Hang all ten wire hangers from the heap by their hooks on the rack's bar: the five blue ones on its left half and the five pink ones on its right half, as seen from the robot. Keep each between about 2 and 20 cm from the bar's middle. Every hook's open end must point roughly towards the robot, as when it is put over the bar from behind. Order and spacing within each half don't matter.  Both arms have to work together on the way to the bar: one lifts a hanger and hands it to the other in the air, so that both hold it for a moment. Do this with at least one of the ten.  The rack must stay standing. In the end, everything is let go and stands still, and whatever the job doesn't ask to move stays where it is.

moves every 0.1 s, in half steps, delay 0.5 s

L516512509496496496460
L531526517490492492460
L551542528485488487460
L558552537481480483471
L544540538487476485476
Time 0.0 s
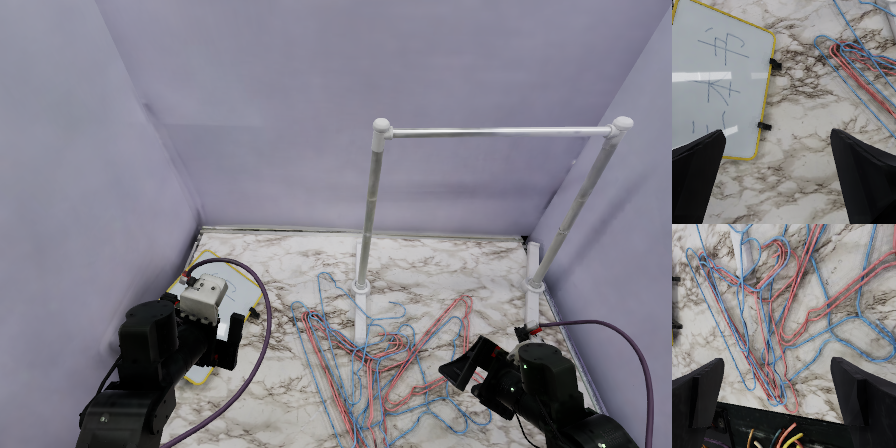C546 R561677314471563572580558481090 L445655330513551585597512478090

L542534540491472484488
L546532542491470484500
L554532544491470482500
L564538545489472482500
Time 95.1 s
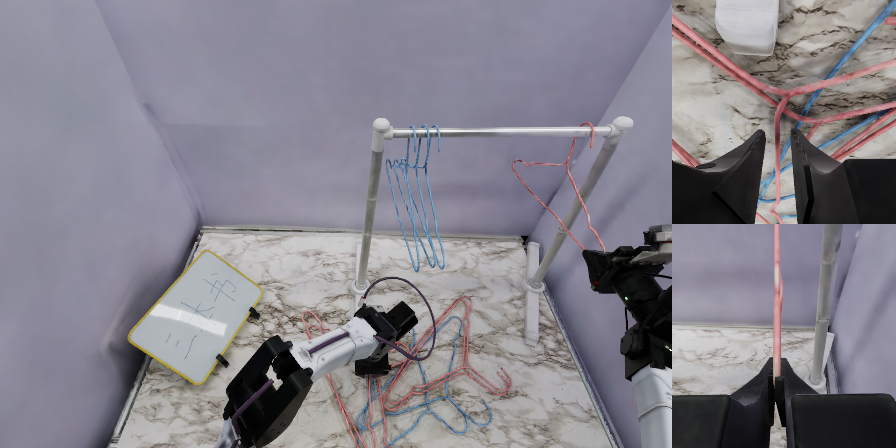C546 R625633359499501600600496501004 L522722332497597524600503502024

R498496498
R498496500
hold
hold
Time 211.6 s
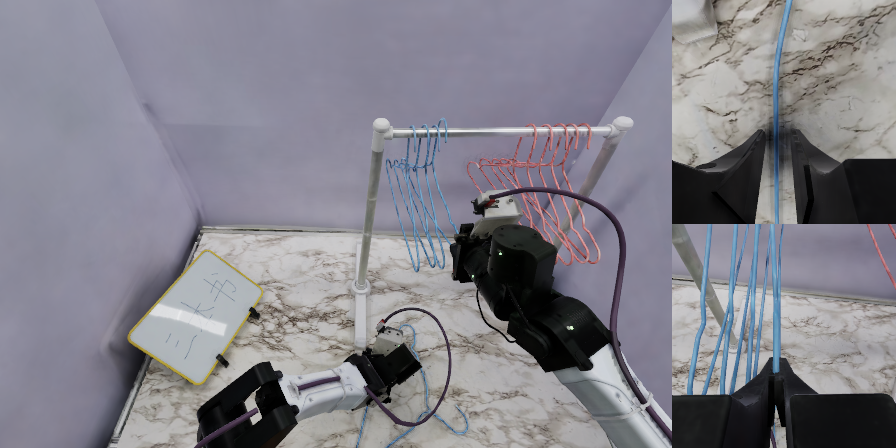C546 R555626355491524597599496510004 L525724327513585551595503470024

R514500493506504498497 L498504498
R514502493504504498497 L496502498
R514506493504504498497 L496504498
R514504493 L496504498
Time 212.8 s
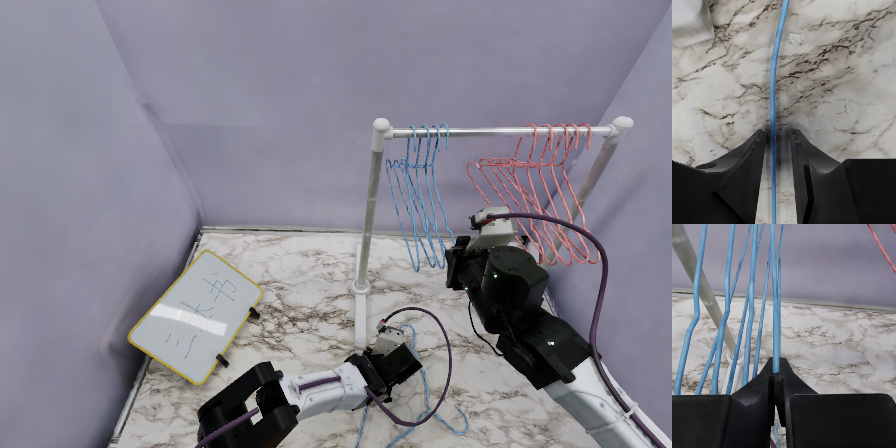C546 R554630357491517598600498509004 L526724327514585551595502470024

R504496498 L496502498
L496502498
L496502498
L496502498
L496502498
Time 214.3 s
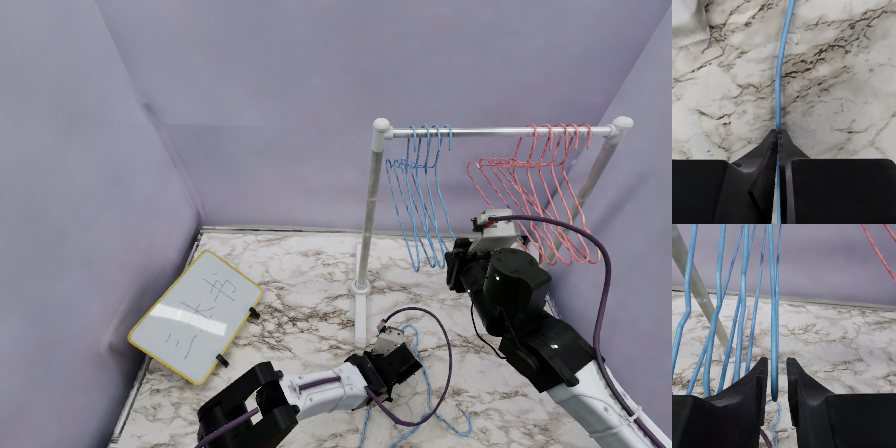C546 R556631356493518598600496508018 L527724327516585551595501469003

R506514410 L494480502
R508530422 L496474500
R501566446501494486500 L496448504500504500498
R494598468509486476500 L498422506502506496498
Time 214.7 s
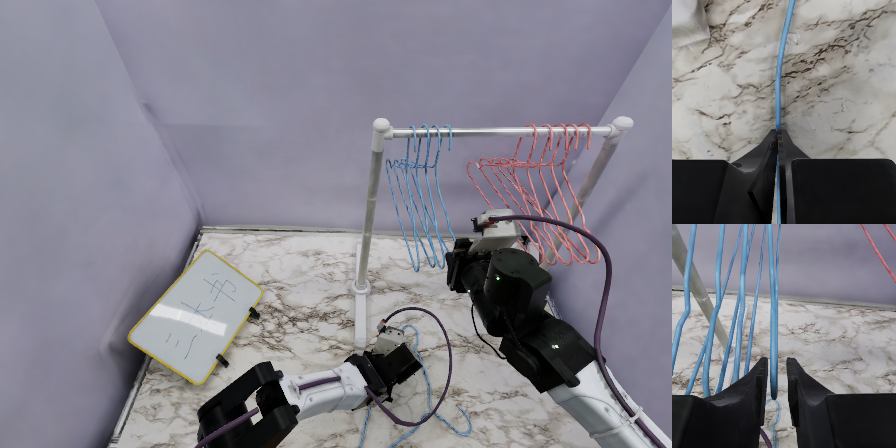C546 R556629354493517598600496508018 L527724327515585551595501469003

R488612493515480469540 L493396512502516492498
R478586509521476469540 L491374518501524486498
R471544519525474479534 L499368522503526480498
R471538519529470477507 L503368530503534474498
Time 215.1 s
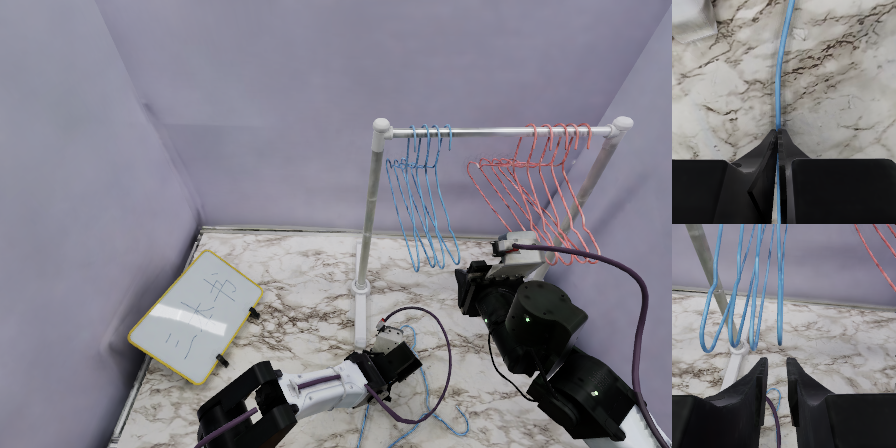C546 R556626339490512599599497510018 L525723326512586549595504469004

R475544517531468473500 L501380530501542472498
R478550511532464466500 L493398528499550472498
R476546505532462462500 L491404530499556470498
R476538499534462460500 L495406528500558468498
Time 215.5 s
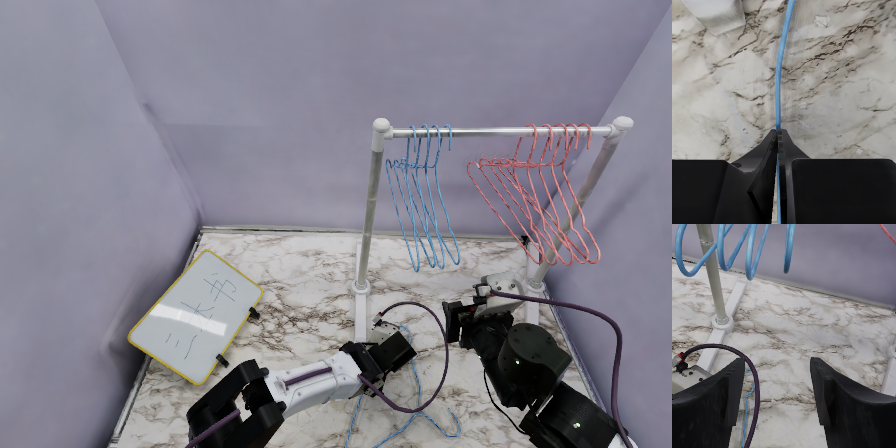C546 R556645337484512598596480518059 L519715328512589544593506463003

R478532493534462460500 L499406526502562468498
R479530489532462458500 L501406524502562466498
R481532485530462457500 L501406524504564466498
R483532481528464455500 L503412520504564466498
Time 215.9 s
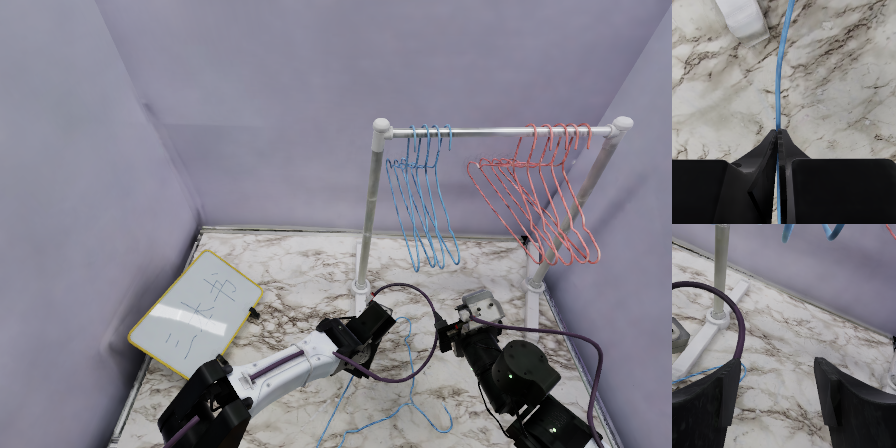C546 R556655338473506596589463528063 L513706332523591535586498449004

R483538477528464453500 L505424516506564468498
R483540475526464453500 L506442508507564470498
R485542475526466451500 L508460502505566474498
R485544473524466451500 L508470500507564474498
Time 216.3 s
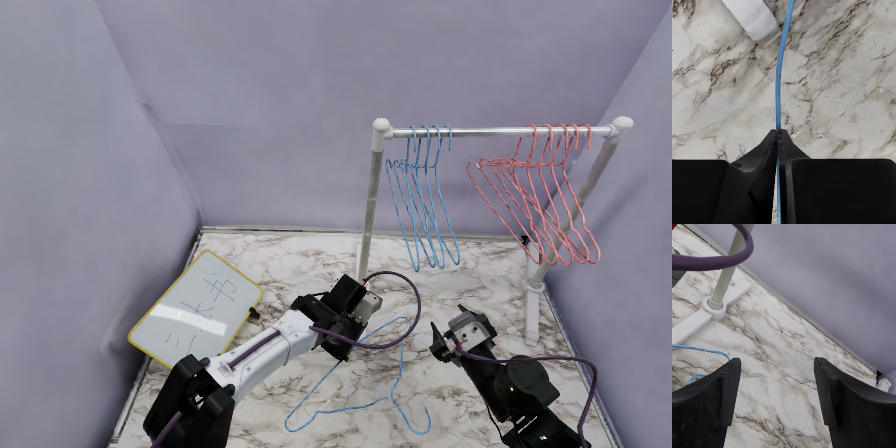C546 R555661337459502591575443534063 L507700337537590522572488432004

R487544473524466451500 L508470502509564474498
R487550471522466451500 L508468502511562471498
R487556471520466449500 L508466504511562471498
R483566469516464447500 L508466504511560471498
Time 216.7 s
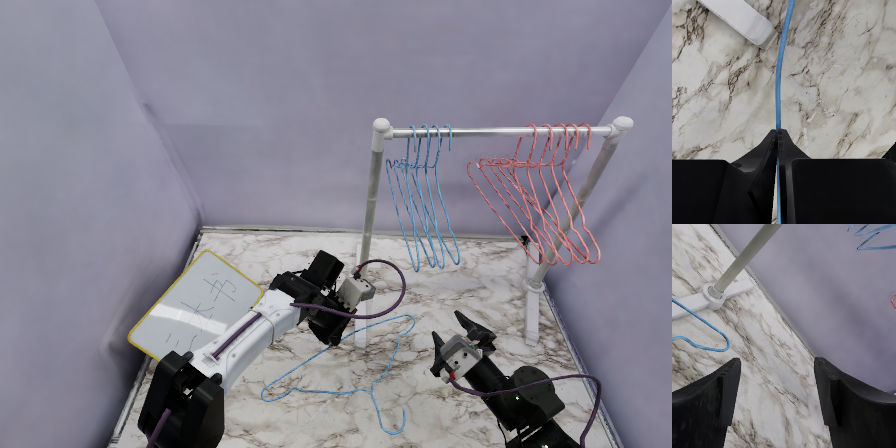C546 R555666334448503585555425536063 L503694340549587511552481417003

R480572467514462447500 L508468502511558471498
R478576467512460449500 L510470498509552474498
R474580467510458451500 L510470494509546476498
R463576470508452460500 L516470491507532478498
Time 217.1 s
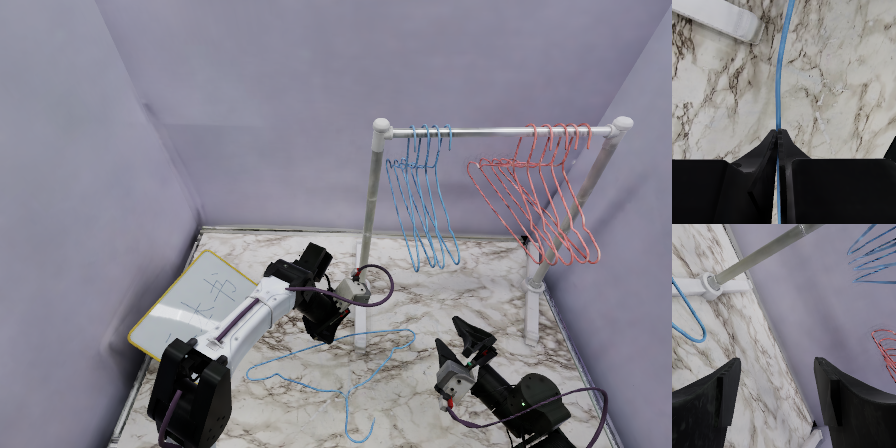C546 R556668332438504579532410530063 L500694341554584497528478406004

R453574472506446466500 L520470491505520480498
R435568479499442480500 L524468493505512482498
R427560485494442492500 L524468497505508484497
R435534487496450502500 L524470501505504484497
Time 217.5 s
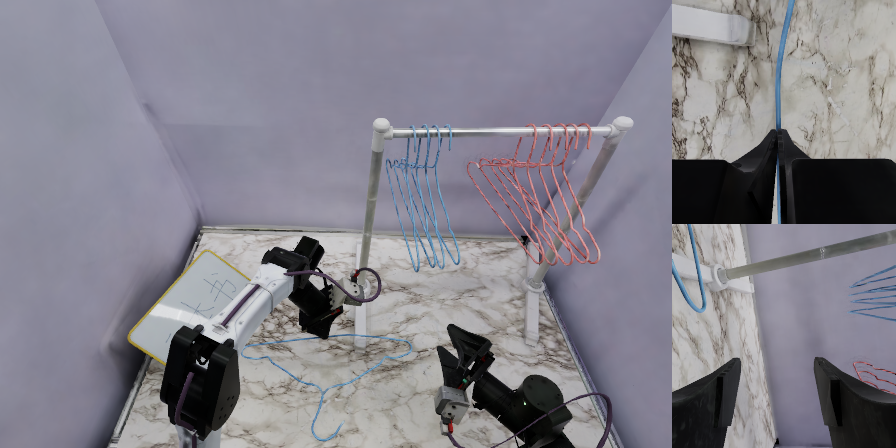C546 R555673329430512570506403523063 L497695343557581485504479402003

R441502491502458508500 L526470501505504484497
R446476493511464512500 L524472501503502486497
R448478496509468512500 L518476501504502490497
R454492494504470510500 L512482501504502492497
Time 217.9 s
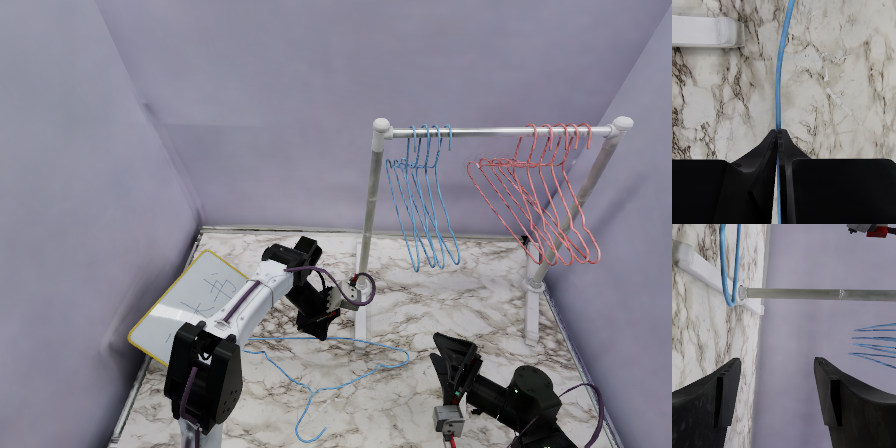C546 R549683327419523553488404523063 L497694341557580481496480402004

R465498490502476508500 L508490500
R469496489502480506500 L502496500
R471496489500482506500
R470500491498480506500
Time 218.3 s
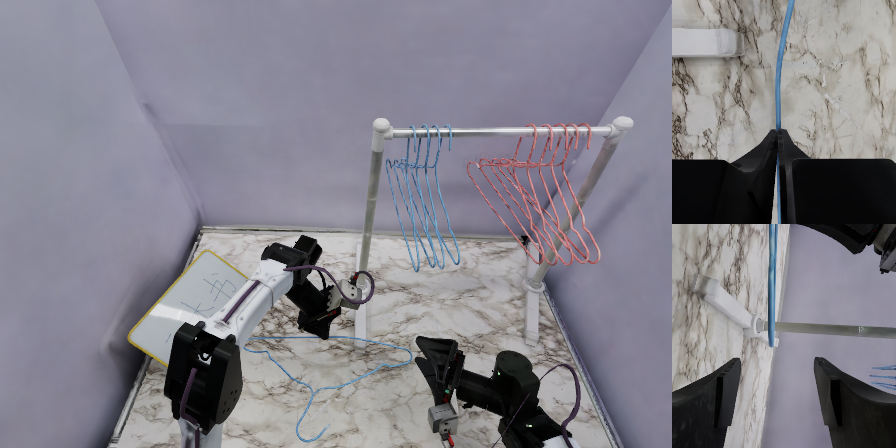C546 R543684329411522541486403522063 L499692342561577481494481402004

R470504493496482504500
R472506493496482504500
R477504489498484504500
R483504489498486504500
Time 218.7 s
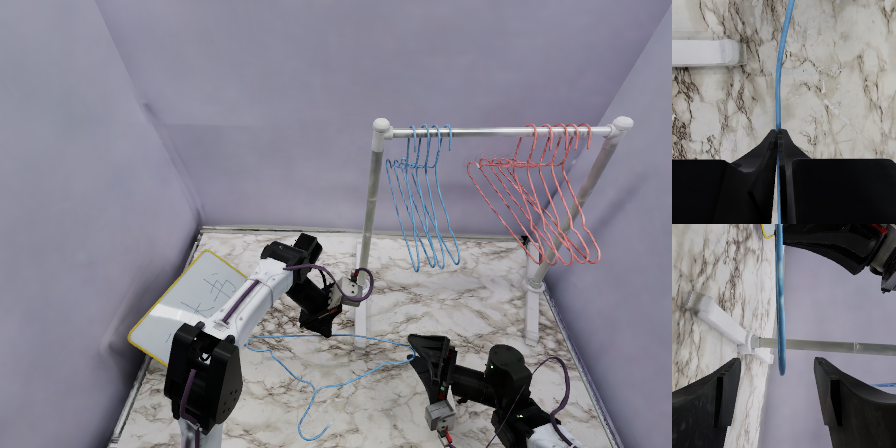C546 R539684329409520535487403520063 L500691342563575481493481402004

R487506487496488504500
R489506486496490502500
R489508488496490502500
R489508488496492502500
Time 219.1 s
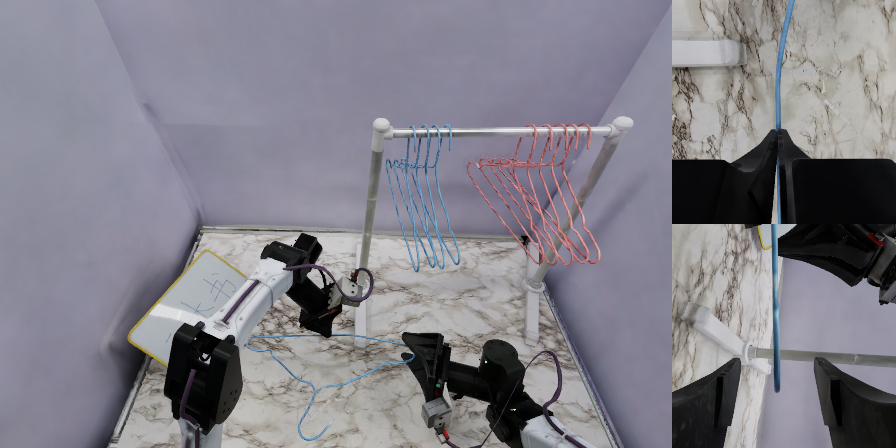C546 R536684330407519531487403519063 L500691342563575481493481402004

R492508490496492502500
R494506492496494502500
R498504494
R500504496
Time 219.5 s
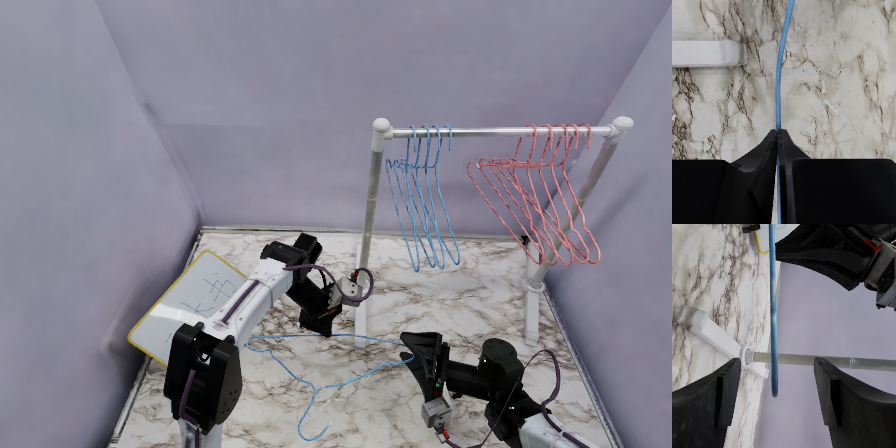C546 R536683330406518530487403519063 L500691342563575481493481402004

R502504498
R502504500
R502504500
R502504500
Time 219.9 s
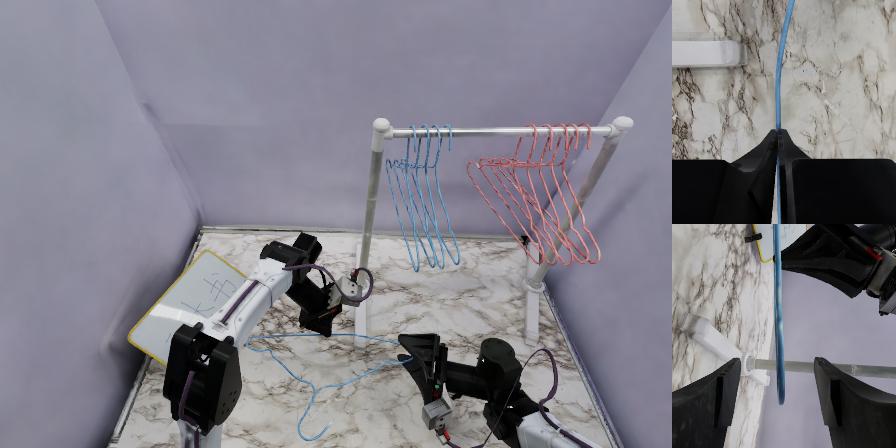C546 R535684329405517526487403519063 L500690342563575481493481402004

R502504500
R502504500
R502504500
R502504500
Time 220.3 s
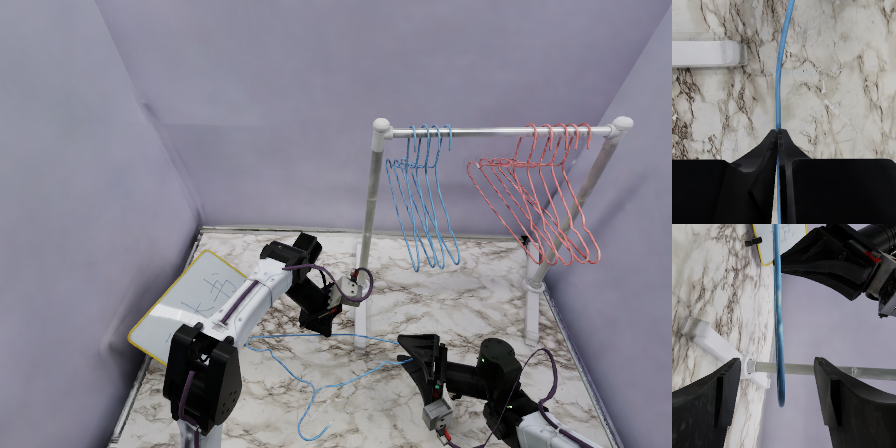C546 R534684328405517526488403519063 L500690342563575481493481402004

R502504500
R502504500
hold
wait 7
R500500502500502498460
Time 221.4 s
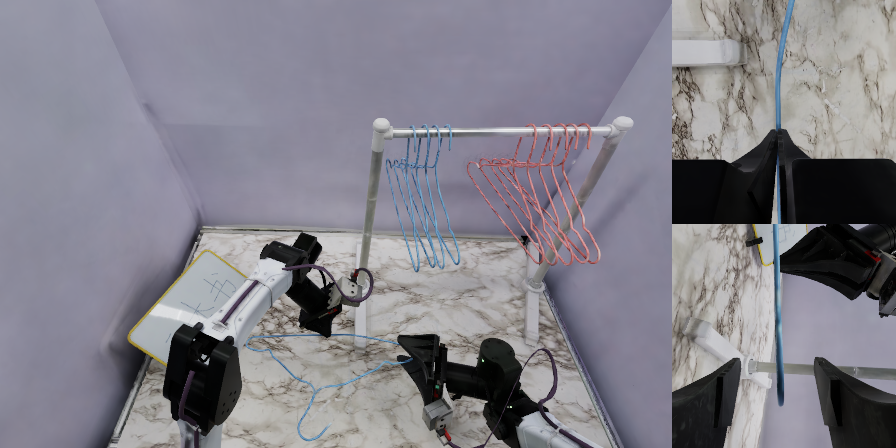C546 R534684328405517526488403520063 L499691342563576481493481402004

R500500502500502498460
R500500500500502498460
R500500500500500500475
R500498500502500500480
R500496498502498500494
R500498498
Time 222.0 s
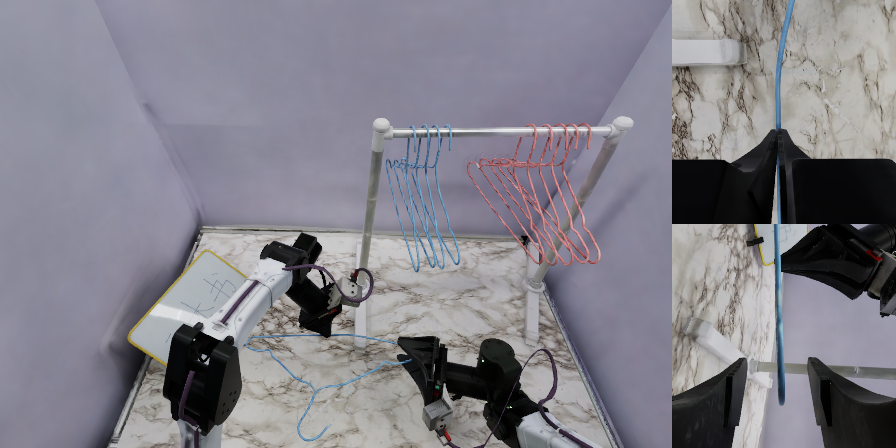C546 R535684328405518526488403520025 L499691342563576481493481402004

hold
hold
hold
hold
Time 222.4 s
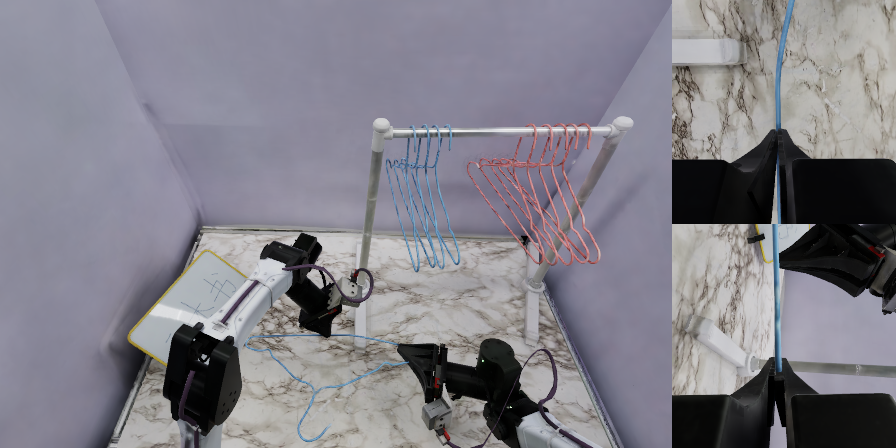C546 R535685329405518527487403521004 L499691342562576481493481402004

L502500500500500500527
L502500500500500500527
R498498498 L500500498500498500524
R498496498 L500500500
R498494500
R498494500 L502494500
R498494500 L500494500
R498496502 L500476502506494500507
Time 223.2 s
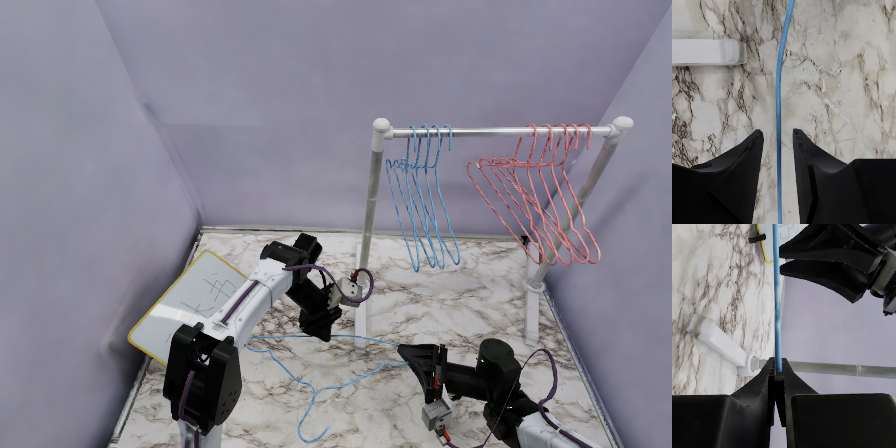C546 R535685328405519527487403520004 L499691341562576481493481402029

R500496502 L500456502512490501507
R518494501 L500436502522484503505
R536492498500502502497 L500422502526478503500
R564494493494506502497 L500424504528476505500
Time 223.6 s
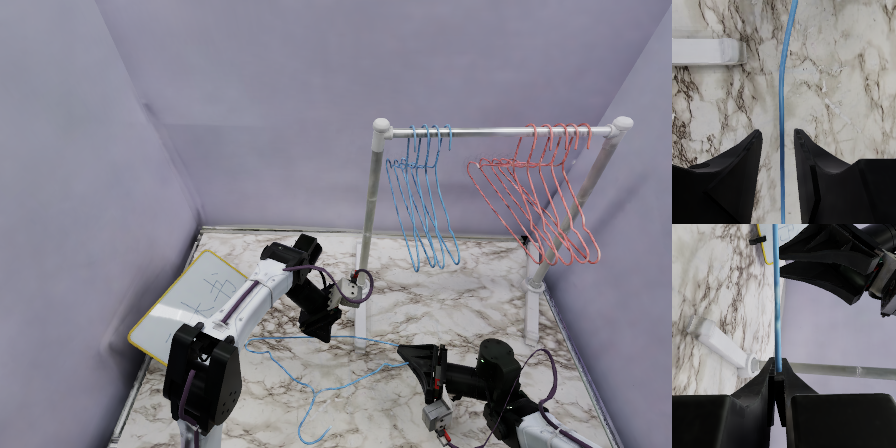C546 R535685328405519526487403520004 L499691341562576481494481402030

R582502488490510502497 L500430508528472505500
R589520480480514503497 L482448507524474505500
R587538472472516505497 L466464500520474507500
R567544471470512505497 L462476500516480505500
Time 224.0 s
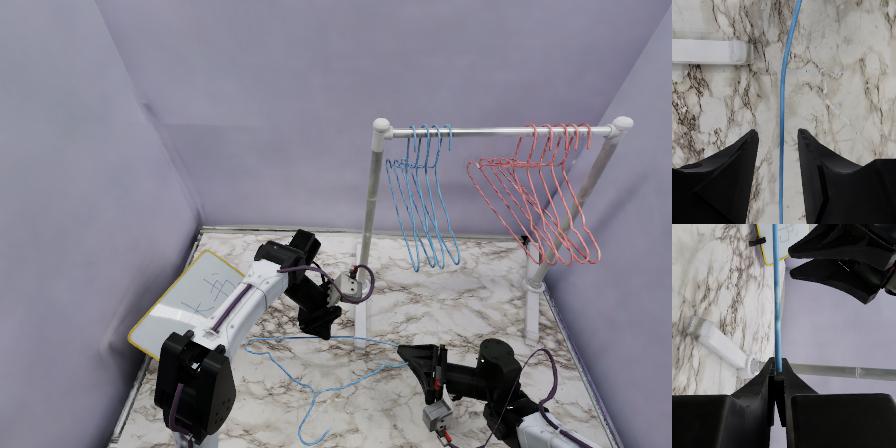C546 R536684328405518526487403520004 L499683341564577491499490401036

R567550471466516508497 L456486498512486505500
R569552471464518510497 L450494498510490504500
R559548475466516510497 L454506502504492504500
R561548475463520512497 L468510507504494504500
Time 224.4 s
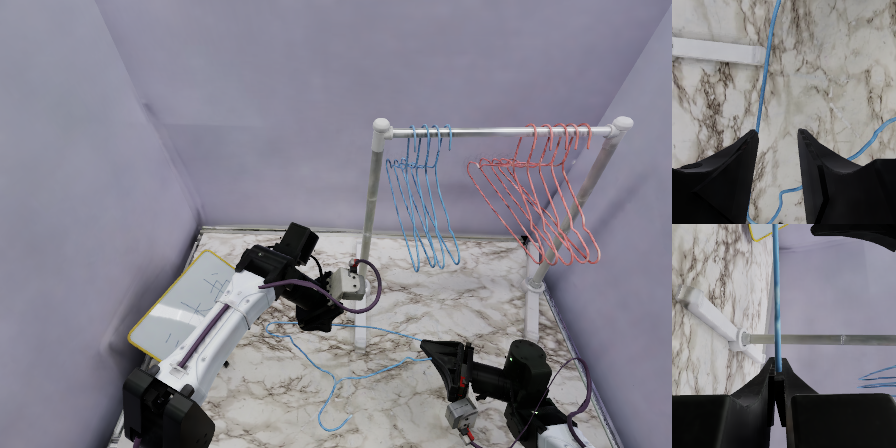C546 R550681328408515535492403521004 L498672340563577508509503400036

R561550473461522514497 L486508511
R577546474457530518497 L492510510
R581540476457534520497 L495510514
R575530476457532522497 L495506514
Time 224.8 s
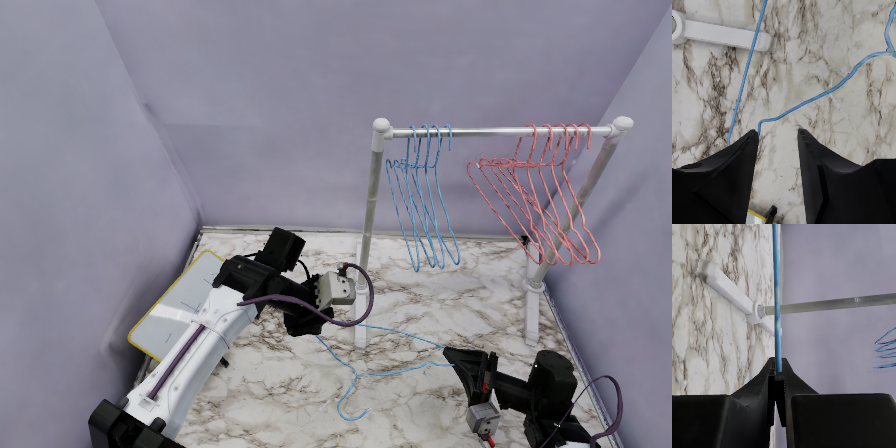C546 R562684326412516545499405531004 L492669336562577515516507402036

R571516481461532522497 L495506514
R569504485465530524497 L497506514
R567504487463532526497 L497506512
R566500489463532528497 L498506510
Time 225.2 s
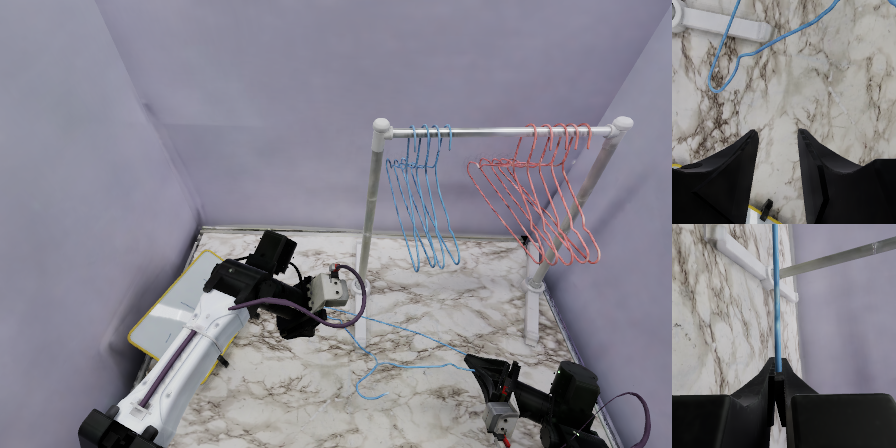C546 R575689324420519557510411545004 L490669336562577516517507402036

R564496491465534528497 L500506506
R566492495465536528497 L500506504
R568496497463540528497 L502506502
R570494499461542528497 L502506500
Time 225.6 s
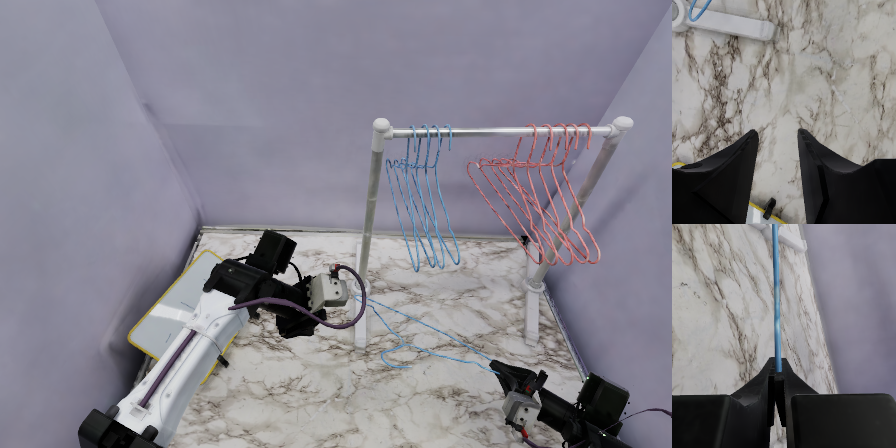C546 R588690323432524569526420554004 L490669337561577517516509402036

R570492501461544528497 L502506500
R566486505461546530497
R560484507461548530497
R551476512461550530497
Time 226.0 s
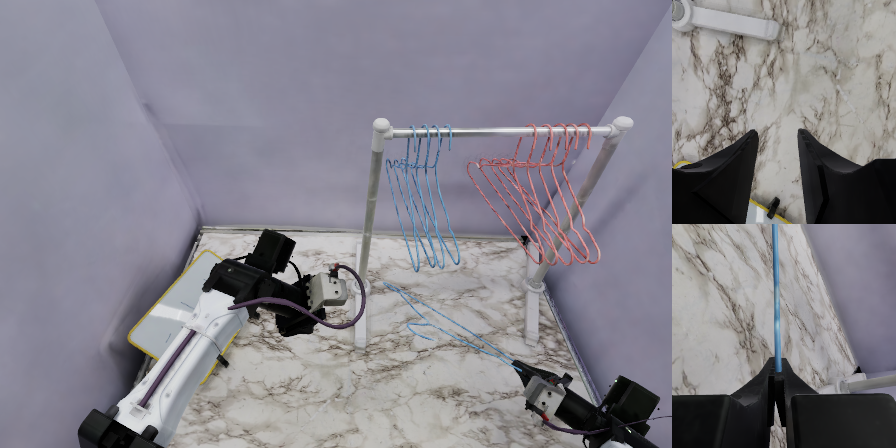C546 R599686323442526578543429556004 L490669338561577518516510402036

R547466516463550528497
R531450523467552528497
R517440525469552527497
R499436528471550527497
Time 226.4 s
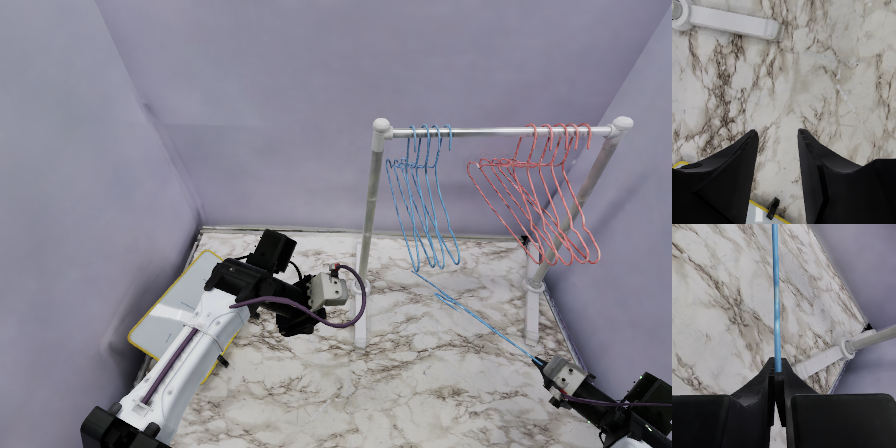C546 R607683324455532583560442555004 L490669338561577518516510402036

R489432529473550525497
R489446521475544523497
R481452519475542521497
R479458519477542521497
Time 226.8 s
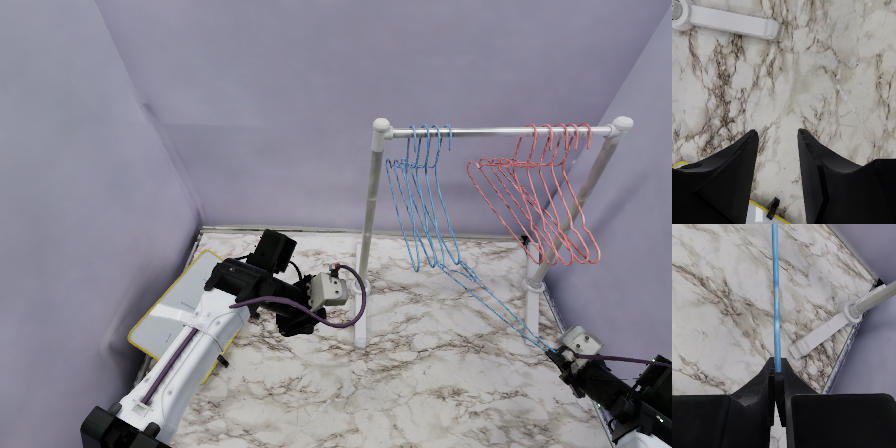C546 R611675327469541586576457548004 L490669338561577518516510402036

R471456523477540519497
R465450526481538519497
R469446527483540517497
R471446529485540515497
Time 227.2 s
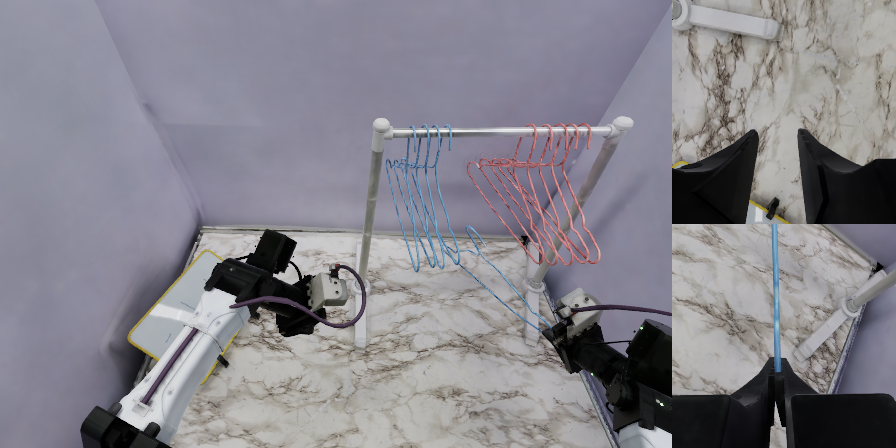C546 R605663332477545586586467540004 L490670338561577518516510402036

R489466523486534511497
R491466526488534511497
R487464529490534510497
R474448539492532510497
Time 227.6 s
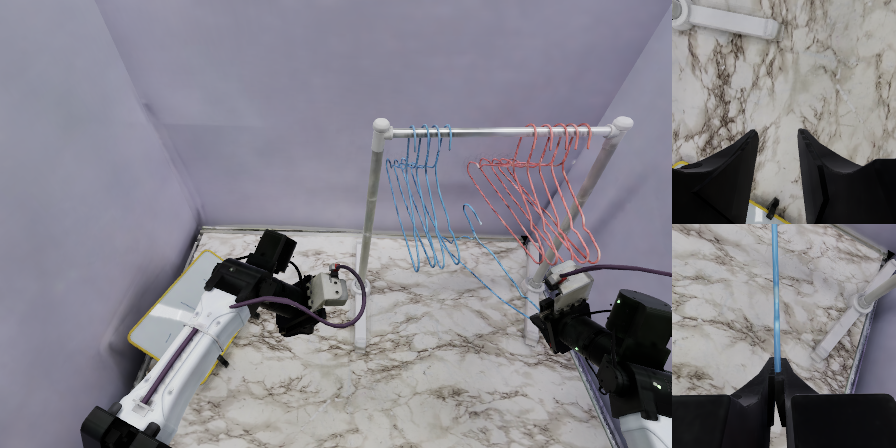C546 R595653336481550585591477533004 L490670338561577518516510402036

R480458533496526508497
R486460539498526508497
R490462545498528508497
R479450559500528510497
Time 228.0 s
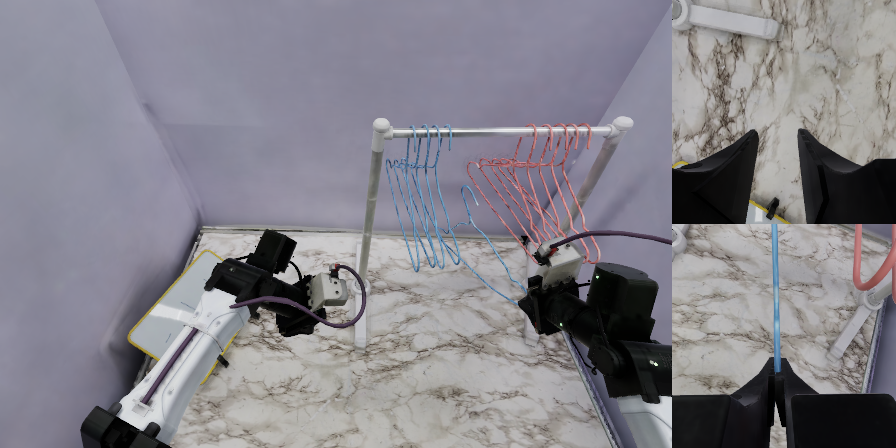C546 R590646339487553584596485524004 L490670338561577518516510402036

R482462549502522506497
R493468554506522508497
R499468560510520508497
R496452578516520507497
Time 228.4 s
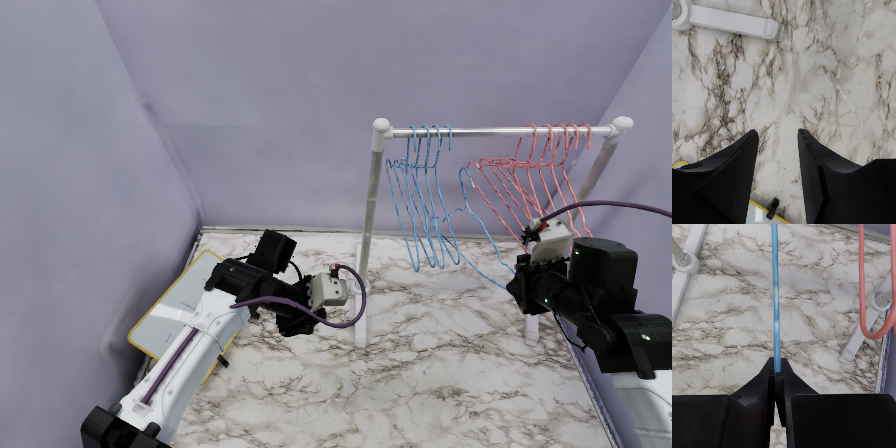C546 R583639345489554584598491519004 L490670338561577518516510402036

R492438582522518507497
R487430575524514505497
R491426562526512505497
R496424544526512503497
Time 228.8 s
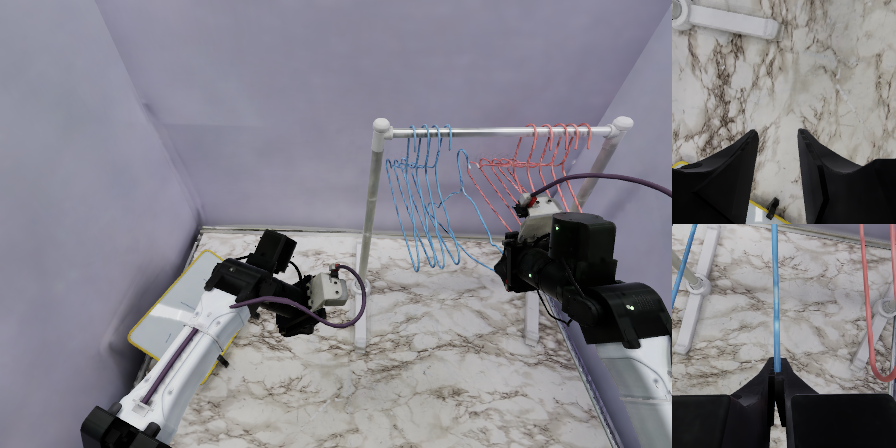C546 R578634352490552585599496514004 L490670338561577518516510402036

R499434530524512501497
R499444522520512499497
R501452520518510499497
R503462522516510499497
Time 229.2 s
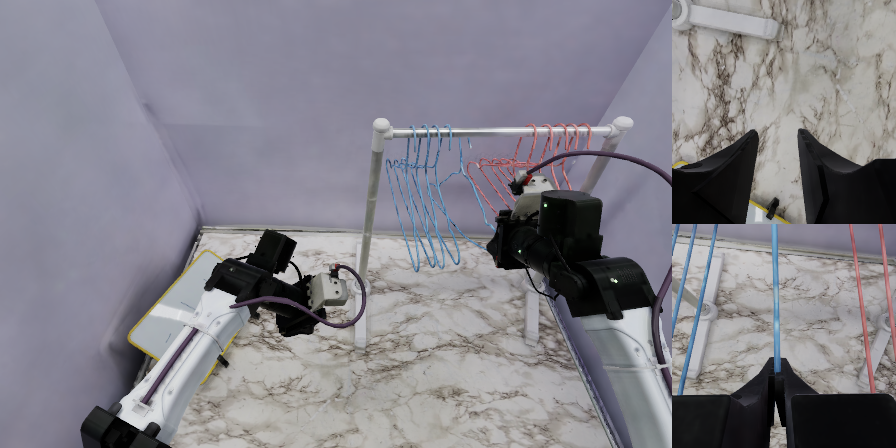C546 R574627361491547588599499511004 L490670338561577518516510402036

R505472518512510499497
R503474514512510499497
R498472510514510499497
R500470506516510499497
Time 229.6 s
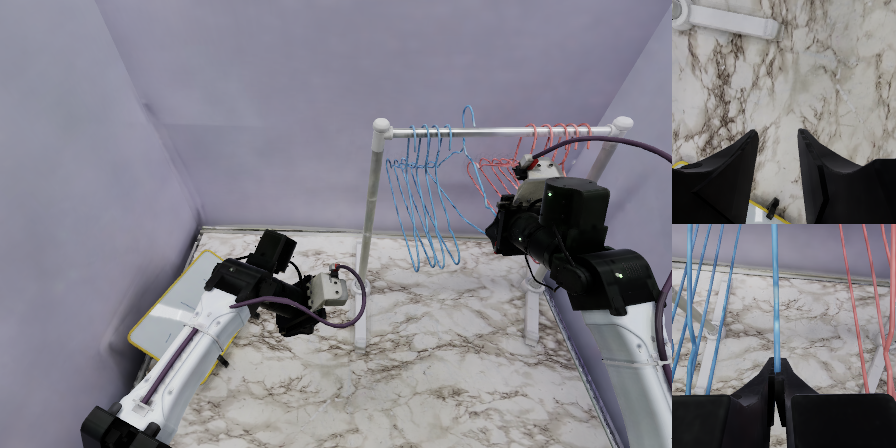C546 R572619363491540591599499510004 L490670338561577518516510402036

R502470506516510499497
R508470506514512499497
R512472505514512499497
R512472505514512501497
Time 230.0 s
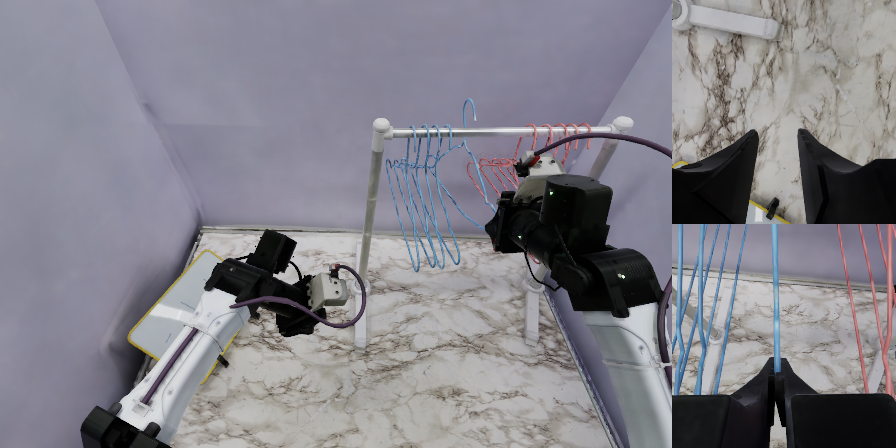C546 R571618362491539592599499510004 L490670338561577518516510402036

R512472505514510501497
R512472505512510501497
R510474506512508501497
R508480504508506500497
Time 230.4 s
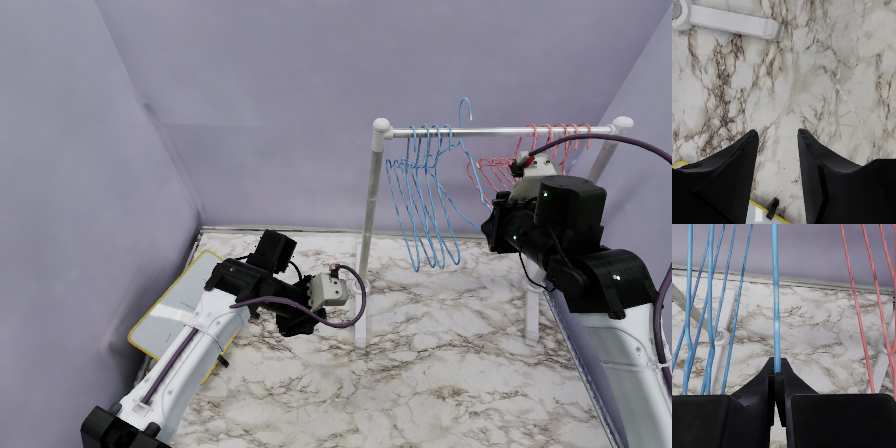C546 R570618362491538592599498510004 L490670338561577518516510402036

R504488502506504500497
R502494500
hold
R500504500
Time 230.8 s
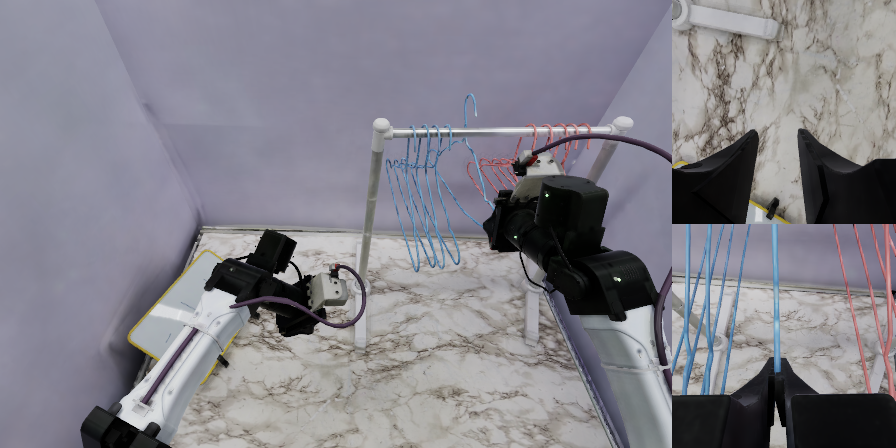C546 R571616363494535594600498507004 L490670338561577518516510402036

R498506500
R498508500
R498508500
R498508500
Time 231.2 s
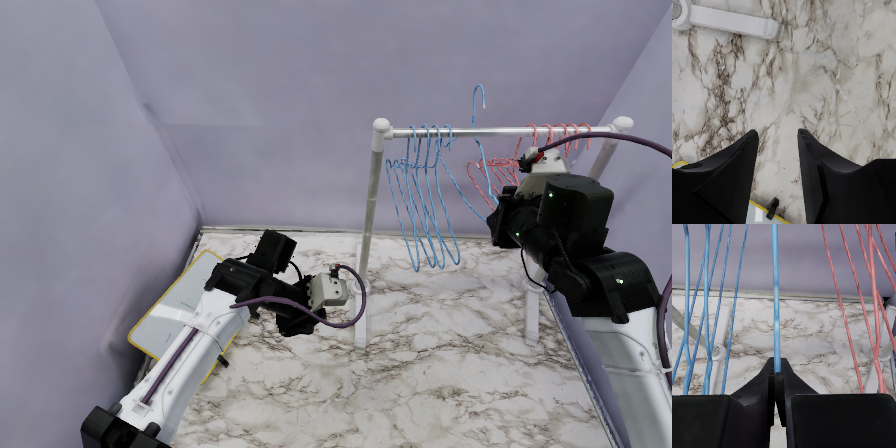C546 R572614363496531595600498505004 L490670338561577518516510402036

R498506500
R498504500
hold
hold
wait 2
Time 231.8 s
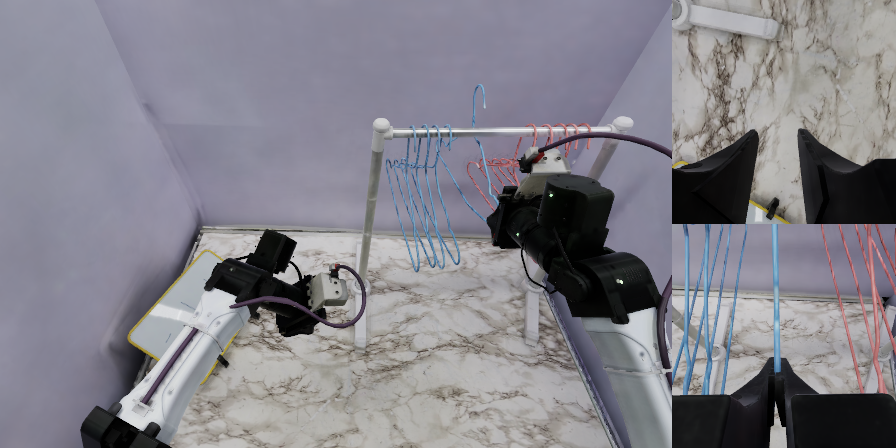C546 R572614363496532595600498505004 L490670338561577518516510402036

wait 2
R490504492
R479504485498502502497
R469504477
R469500471
R473494471502506502497
R477490473504506502497
R491494480506506502497
R503500488508506504497
R514512489512508503497
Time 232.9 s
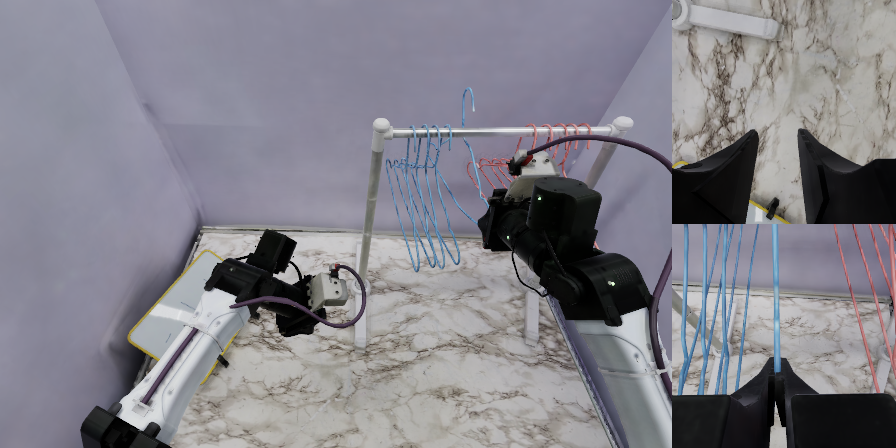C546 R565615362493533594600498508004 L490670338561577518516510402036

R514516489516506505497
R514522493522506505497
R512522499528506507497
R508520508528506507497
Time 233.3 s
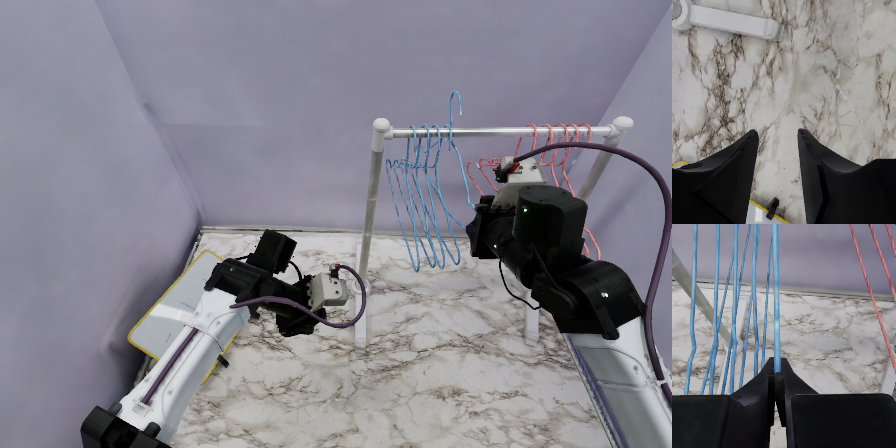C546 R561616358492533594600498509004 L490670338561577518516510402036

R505514516526504505497
R503502520524504503497
R505498518522504501497
R507494514518504499497
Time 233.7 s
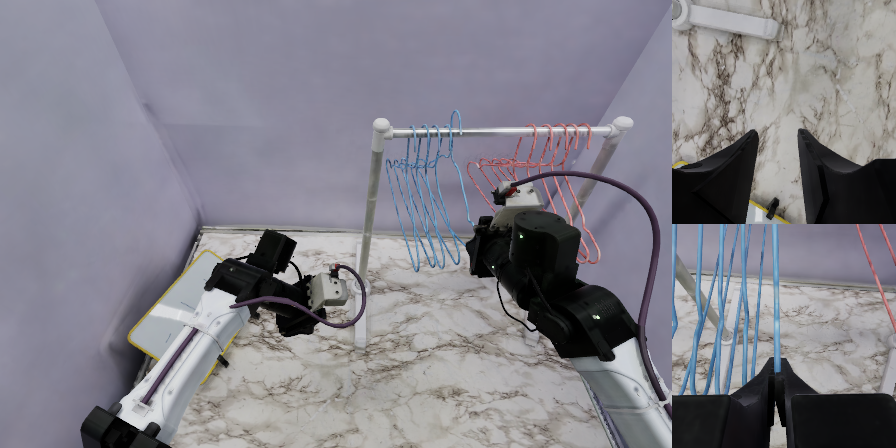C546 R562626354494531595600498507004 L490670338561577518516510402036

R506494510514504499497
R506494510510502500497
R506498508508502498497
R508502508508502498497
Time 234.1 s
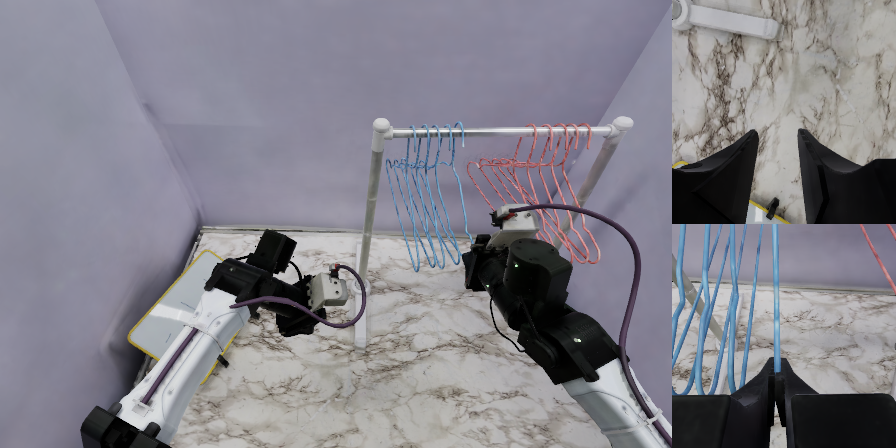C546 R562632355494523597600500506004 L490670338561577518516510402036

R506506506506502498497
R508506506506502498497
R506502506
R506500504
